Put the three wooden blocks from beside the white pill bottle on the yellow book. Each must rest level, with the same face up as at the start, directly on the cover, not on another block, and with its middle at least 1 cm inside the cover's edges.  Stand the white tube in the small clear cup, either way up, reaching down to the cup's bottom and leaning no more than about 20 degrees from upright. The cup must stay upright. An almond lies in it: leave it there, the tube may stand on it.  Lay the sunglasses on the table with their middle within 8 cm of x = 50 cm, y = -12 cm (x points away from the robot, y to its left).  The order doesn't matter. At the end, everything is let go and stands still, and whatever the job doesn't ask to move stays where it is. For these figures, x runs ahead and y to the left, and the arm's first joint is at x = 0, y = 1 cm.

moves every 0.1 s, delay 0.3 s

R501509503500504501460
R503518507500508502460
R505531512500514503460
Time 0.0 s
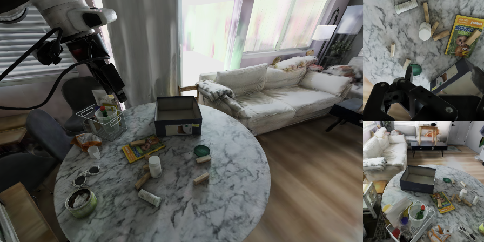C534 R455551354522597511432508573088e350477267

R507540517501519504465
R508537517501518504475
R509539517501519504484
R510540518501520504494
R509534517501518503500
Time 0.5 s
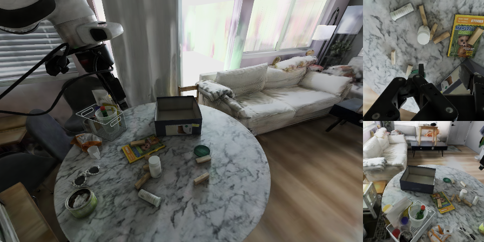C534 R455559356520598507441506581053e354476272

R510535519502519504500
R511537520502520504500
R511532518502518504500
R512535520501519504500
R512537521501521504500
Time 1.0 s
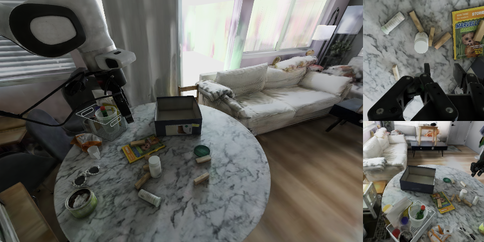C534 R457574361516599503461503592042e361475281

R511532520501519504500
R511535521502519504500
R512537522502520504500
R511533520502518504500
R511536521501519504500
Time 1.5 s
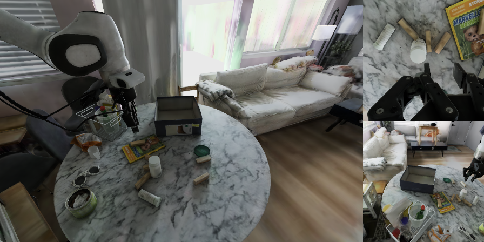C534 R459587366511599500483502598042e371477290

R512538522501521504500
R511534521501519504500
R510533520502518504500
R509530518502516504500
R508527516502515503500
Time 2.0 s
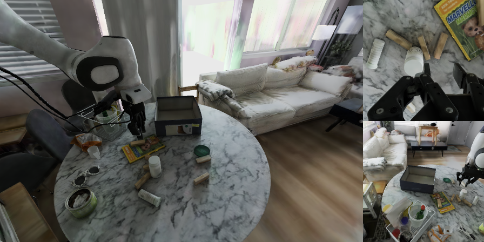C534 R461601372505600499506501600042e380480299

R507523514501513502500
R506516511501510501500
R505513509501507501500
R504510508501505501500
R503509507501504500500
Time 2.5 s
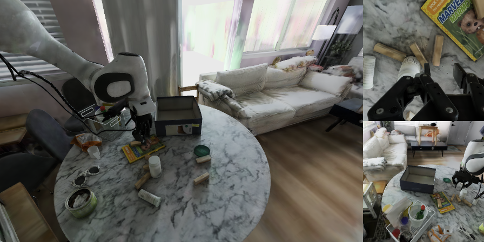C534 R462612375501600499522501598042e387485306

R503509506501503500500
R502509505502503500500
R502510505502503500500
R502508505501503500500
R502505504
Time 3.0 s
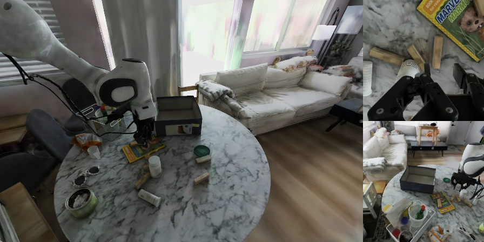C534 R463616377500600499527501596042e390487309

R502502504
R503500504
R503499504
R502500503
R501500503
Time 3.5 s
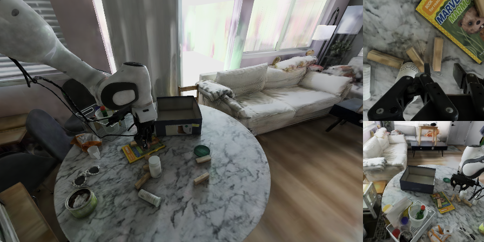C534 R463619377499600499528501596042e391488310

hold
hold
hold
hold
hold
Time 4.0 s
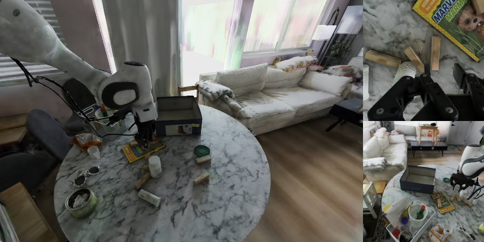C534 R464619378500600500530500595042e391488310

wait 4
R500510500
R501520500
R501535501
R501543501
R501543501
R501533501
R501526501
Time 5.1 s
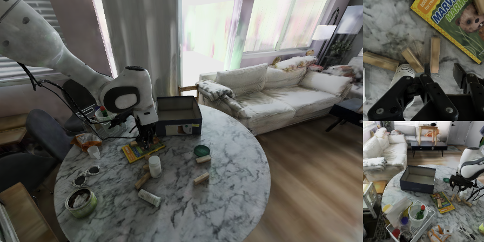C534 R464624378500600500530500595042e393490312

R502519502
R501516502
R501515502
R501513502
R501510501
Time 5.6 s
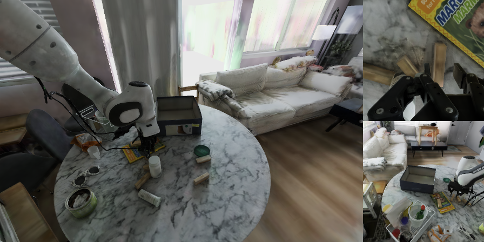C534 R464636378500600499530501595042e398495317

R501509501
R500508501
R500509501
R500509501
R500507501
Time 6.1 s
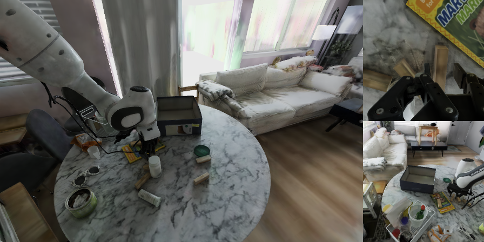C534 R464640378500600499530501595042e400497318

R500504501
hold
hold
hold
hold
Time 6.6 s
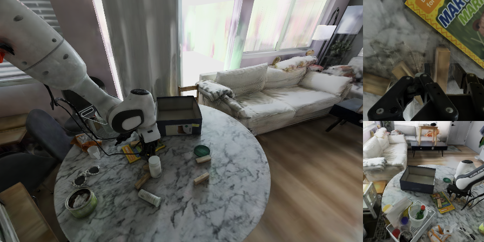C534 R464643378500600499530501595042e401499319

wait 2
R500500499500501500460
R500500499500501500460
R500500499500500500462
R500499500500500500471
R499499500500500500481
R499499500500500500484
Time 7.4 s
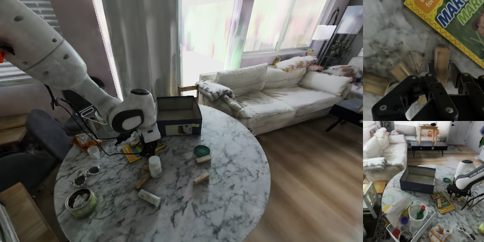C534 R464643379500600500530500595025e401499319

R500489500500499500484
R500479500500498500484
R499471500500490500490
R496466498500482501490
R489469498499476501490
R482474498499473501490
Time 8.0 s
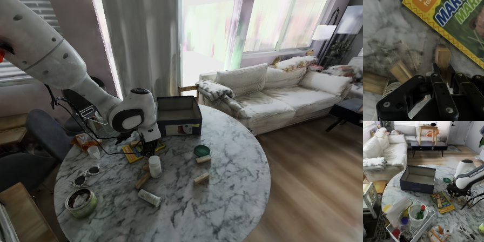C534 R465642379500600500530500595016e400499319

R475482498498471501490
R470488496498470501490
R468491495498470501490
R468491495498470501490
R470490496498470500490
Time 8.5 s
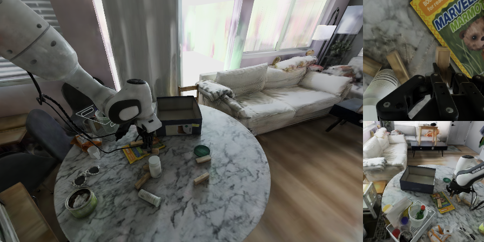C534 R463634383501600502507498600016e397495317

R471490496499469500490
R475494495499469500490
R480499494499469499490
R488504492500474499490
R494507491500480499490
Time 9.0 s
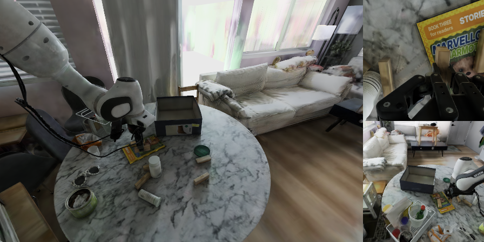C534 R451634386499600500469500595016e394493316

R499509491500485499490
R501508493500488499490
R502508495500492499490
R501509496500494499490
R501509496501495500490
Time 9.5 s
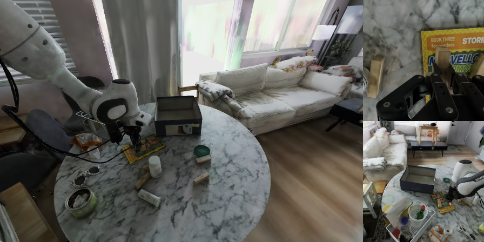C534 R446636385499600499447500585016e394493316

R501509496501495500490
R502507496501496500490
R502504497500496499490
R501501497500496499490
R502499497500496499490
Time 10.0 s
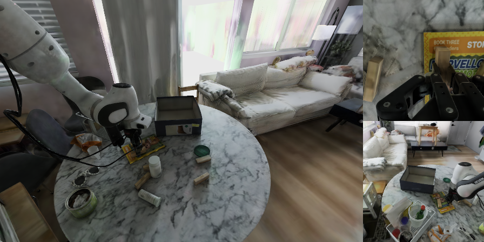C534 R446640385499600499444500583016e396494317

R502499498500497499490
R502499498500497499490
R501499498
R501499498
R500499498
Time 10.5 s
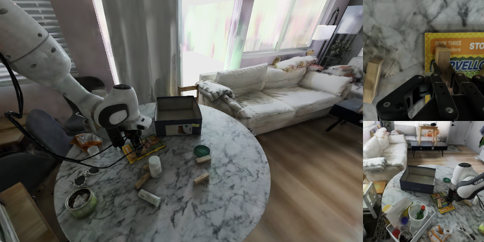C534 R447641385500600499443500582016e396495317

R499499498
R499499498
hold
hold
hold
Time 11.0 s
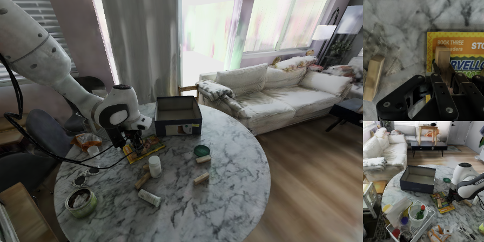C534 R447641384500600499442501581016e397495317

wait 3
R499498500500500500525
R499498500500500500526
R499498500500500500525
R499499500500500500517
R499489500500500500508
R499480500
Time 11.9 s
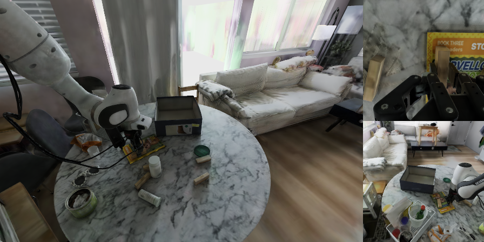C534 R447641384500600500442501581029e396494316

R501461496501496499500
R501446492502493499500
R505454477503492498500
R508468463503492498500
R508485455502493499500
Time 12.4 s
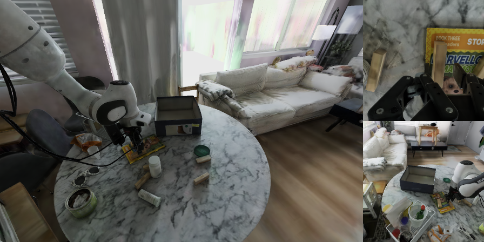C534 R448637385502600501440500580041e395492315

R510497453502493499500
R511503455503493499500
R512504459504493498500
R514503459504493498500
R515502459504493497500
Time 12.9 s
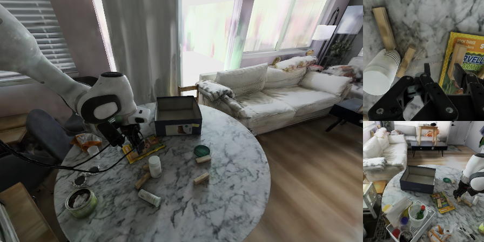C534 R453625372505600504431500573041e388484304

R516501459504494497500
R515511465504493497500
R512520472504493497500
R510525480503493497500
R507523490503495498500
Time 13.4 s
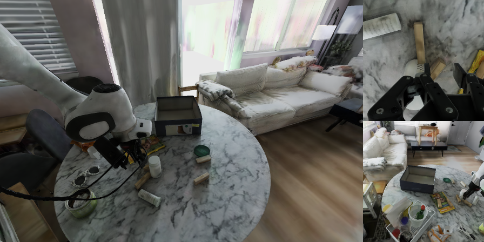C534 R458627357507599508425500567041e387483299

R505524499503497499500
R505523504502498500500
R505523506
R505521506502499500500
R506518507
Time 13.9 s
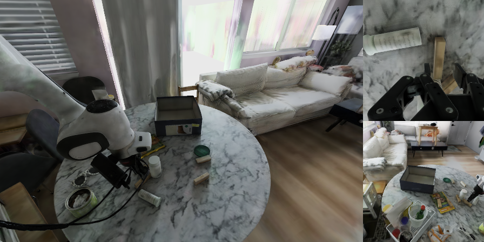C534 R460632347510599512420501560041e390484297

R506517507
R505516507
R505516507
R505515507
R506513507
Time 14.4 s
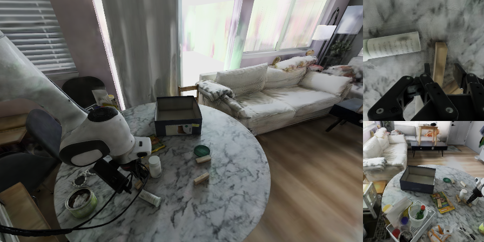C534 R460638347510599513419501558041e395486299

R506510507
R507508507
R507506507
R507506507
R507506507
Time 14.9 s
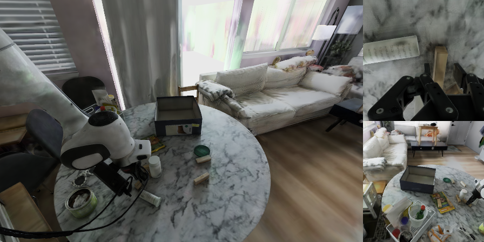C534 R459641347510599513419501559041e397488300

R506506507
R505505506
R503503504
R501501502
hold
R499498500
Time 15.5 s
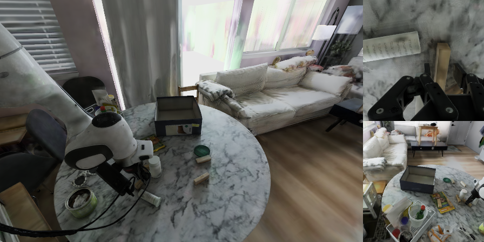C534 R461642348510599514419500559041e399489301

R499498500
R499498500
R499498499
R499498499
R499498499
R499498499
R499498498
R499498498500500500460
R499498498500500500460
R499498498500500500462
R499498498500500500472
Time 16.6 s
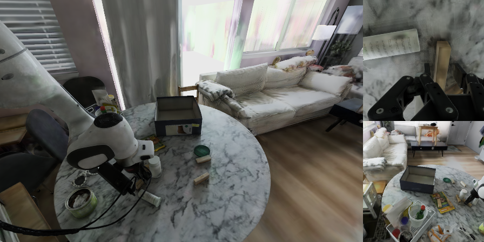C534 R461643349510599514419500559040e400489301

R499498498500500500481
R498498498500500500485
R497494497500499500485
R497490496500500500485
R497485495
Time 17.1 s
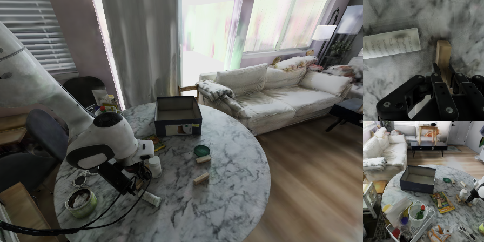C534 R461642349510598514419500559016e399489301

R496482494
R494478493499499501490
R493475492
R493458493499494502490
R494444494499491502490
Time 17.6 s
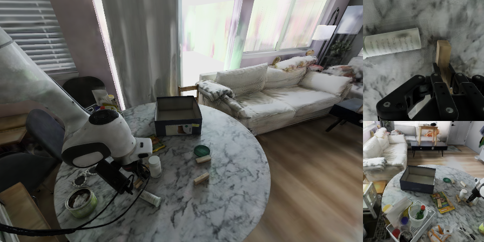C534 R461639348511598515419501559016e395487299

R496431502500487501490
R498424510500484500490
R499441525499485500490
R501461536499486501490
R502480545499488501490
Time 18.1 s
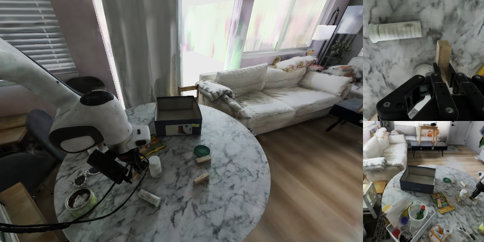C534 R460623347509598515414500551016e383480294

R504494535499491502490
R507502537499491502490
R509505541499491502490
R511506549498490502490
R510507541498493502490
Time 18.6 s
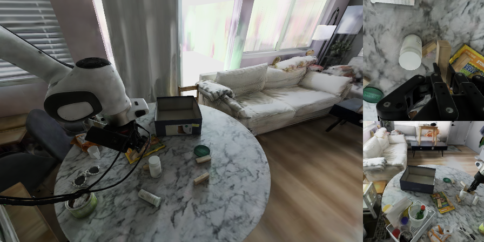C534 R458608359508598517407501537016e374478293

R511507544499493503490
R511507546499494503490
R511506551498493502490
R510506542498495502490
R510507544498495502490
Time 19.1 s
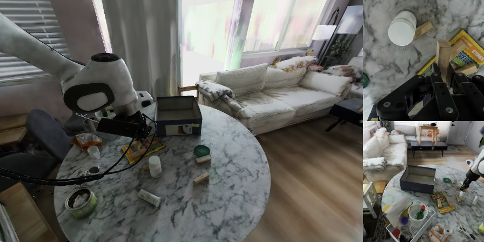C534 R459607372506598518403501526016e380480296

R511509545498494502490
R512509551498493502490
R511509542499496502490
R512520539499495502490
R512531535498493502490
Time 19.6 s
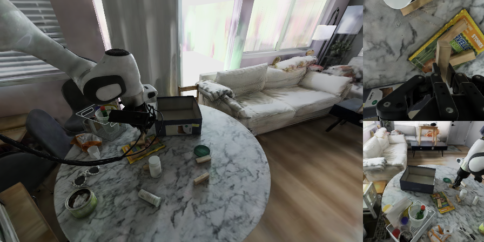C534 R460607385504598518401501516016e386483301

R512540536498490501490
R511549529498490501490
R511555522499490501490
R512555515499490500490
R513546511500492500490
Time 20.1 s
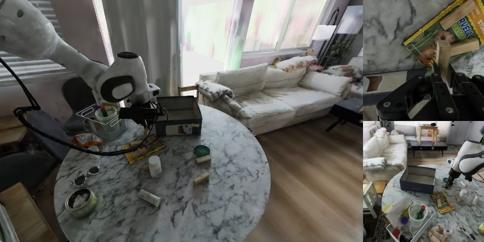C534 R460613399501598518400501505016e395489307

R513540509500494499490
R513534508500495499490
R512530507500496499490
R511527506500497499490
R511525506
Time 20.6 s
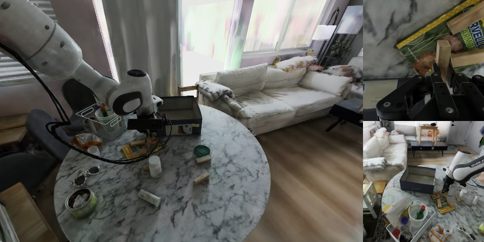C534 R460628402498598517400499494016e404497313

R511521506500498498490
R511519505
R511519505
R510519505
R510520505
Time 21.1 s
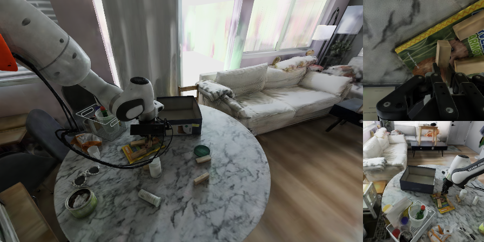C534 R460634403497598518400498491016e407501314

R510518505
R510515505
R510512505
R510511505
R509510505
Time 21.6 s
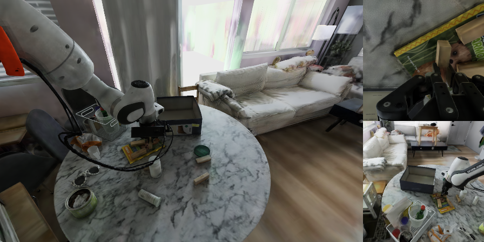C534 R461637403497598518401499490016e408502315

R508510504
R505508503
R503504502
hold
hold
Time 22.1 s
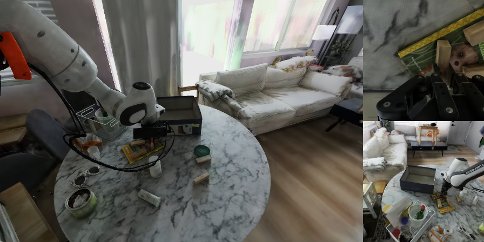C534 R463640403498598517401500489016e410504316

R498498499
R498499499
R498499499
R499499498
R499499498
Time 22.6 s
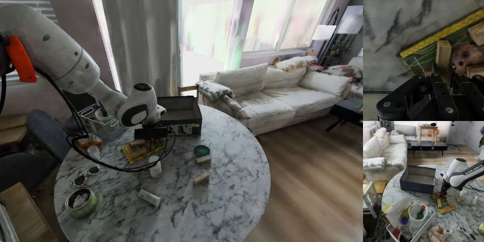C534 R463640404498598518401500490016e411505317

R499499498
R499499498
R499499498
R499498498499500500540
R499498498499500500540
R499498498499500500540
R499498498500500500540
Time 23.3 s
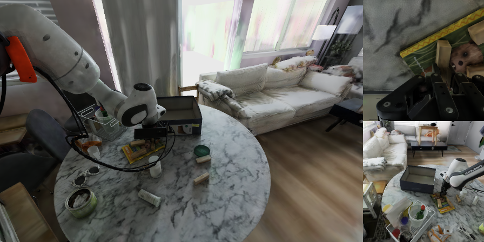C534 R463640404498598518401500490016e411505317

R499488498499500500540
R499478498499500500540
R499468492492498499536
R498461487485496498527
R500466474480495497518
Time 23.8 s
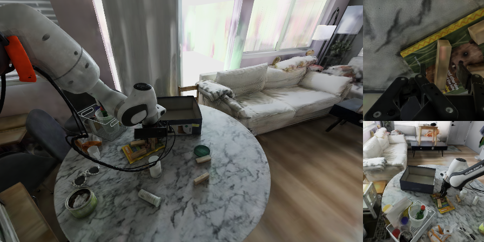C534 R464640404499598517401501490057e410505317

R503474465478495496509
R504486470484496497500
R505493465484496497500
R505495461482496497500
R504497468485497498500
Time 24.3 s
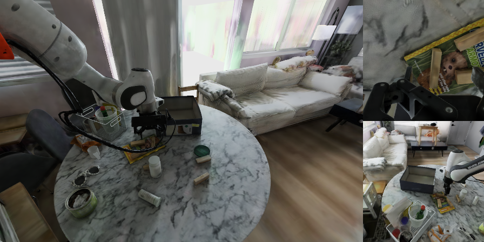C534 R464628396502600498401502485089e403499317

R503494467485496498500
R504492464483495497500
R503493471486496498500
R502492469485496498500
R502493469485496498500
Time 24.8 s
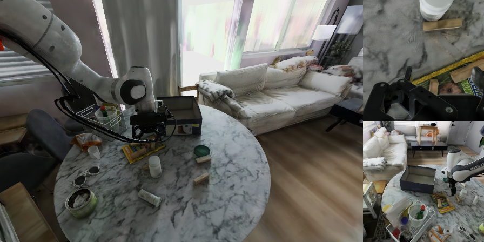C534 R466626382507597478402502480089e400497317

R502494470485496498500
R501499474485496498500
R500504478486496498500
R499508483487496498500
R498510489490497499500
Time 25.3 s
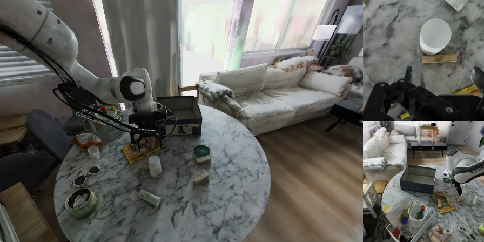C534 R468623370513590459403502475089e398496318

R498515495493498501500
R498516499496499501500
R499517501497499502500
R500517502
R500518503
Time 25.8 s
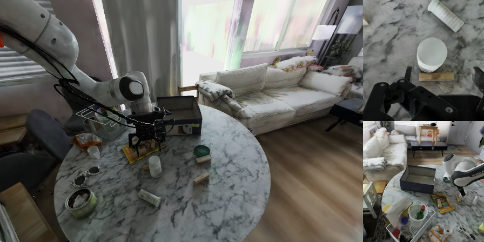C534 R468623364517584448404502471089e398497320

R501517505
R501515506
R501512507
R501511507
R502510507
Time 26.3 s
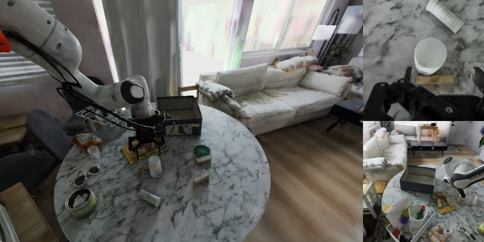C534 R468626362517583447404501471089e399499321

R502509507
R502509507
R501509506
R500507504
R500504503
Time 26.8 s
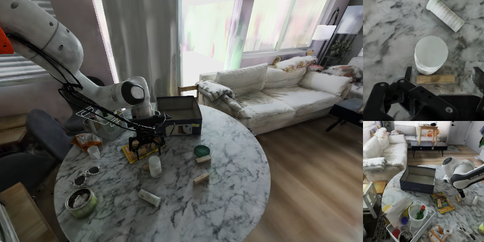C534 R468627363517583447404501471089e399499322

hold
hold
R499498500
R499498499
R499499499
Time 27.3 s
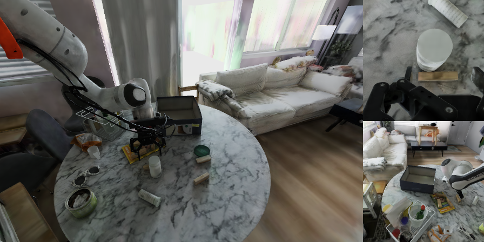C534 R468630364516583446404500471089e400501323

R498499499
R498499499
R499499499
R499499499
R499499498
R498509498
R497518498500499500500
